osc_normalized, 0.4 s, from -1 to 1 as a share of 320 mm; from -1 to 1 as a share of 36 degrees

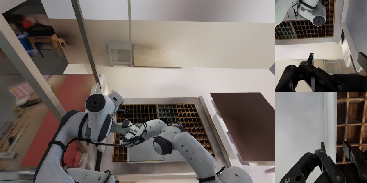R 456 195 -257, 0 -1 -100, -7 100 -1, 42. L 350 237 390, 47 0 -88, -1 100 0, 88. Camera -98 80 1067, 68 3 -74, 4 -100 0

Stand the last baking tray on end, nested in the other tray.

[0.001, -0.001, -0.094, -0.009, -0.002, -0.004, 0.04, 0.000, 0.000, 0.000, 0.000, 0.000, 0.000, -1.00]
